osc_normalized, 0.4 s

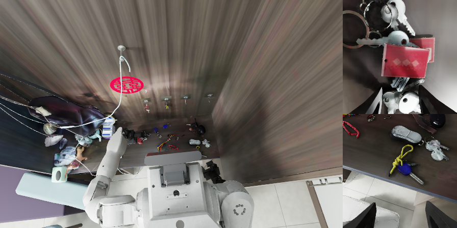R 208 -232 100, 71 23 -66, 31 -95 0, 59. L 469 274 14, 0 -18 -98, -100 2 -1, 43. Camera 35 7 1520, 38 -3 -93, -10 -99 -1

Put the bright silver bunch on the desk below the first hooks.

[0.000, 0.000, 0.000, 0.000, 0.000, 0.000, -0.33, -0.033, 0.044, 0.260, -0.001, -0.002, -0.003, 0.40]
